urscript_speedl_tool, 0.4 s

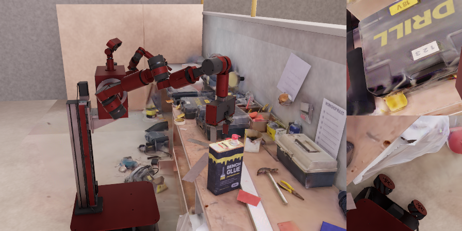R 187 494 1127, 0 100 1, -60 1 -80, 92. L -30 518 2475, 77 62 14, -15 39 -91, 53. Base. Head -20 38. Camera 901, 0 34 94, 100 0 0

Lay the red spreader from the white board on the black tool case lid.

speedl(in_tool([0.000, 0.000, 0.000, 0.00, 0.00, 0.00]), a=5) # right
rq_move(1) # right
speedl(in_tool([0.000, 0.000, 0.000, 0.00, 0.00, 0.00]), a=5) # left
rq_move(114) # left
set_base([0.051, 0.000, 0.056])
set_head([0.00, 0.00])
